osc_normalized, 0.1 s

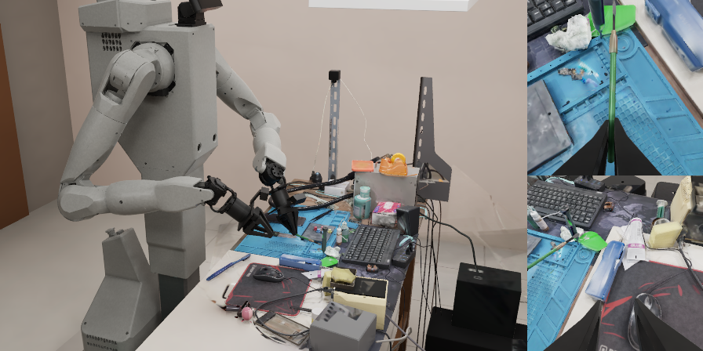R 446 -233 140, 75 25 -61, 31 -95 -1, 32. L 465 -38 57, 51 -34 -79, -54 -84 1, 6. Camera 975 -1712 894, -33 88 -34, 94 35 0

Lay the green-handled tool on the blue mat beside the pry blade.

[0.000, 0.000, 0.000, 0.000, 0.000, 0.000, 0.28, -0.067, 0.017, -0.010, -0.035, 0.016, 0.096, 1.00]
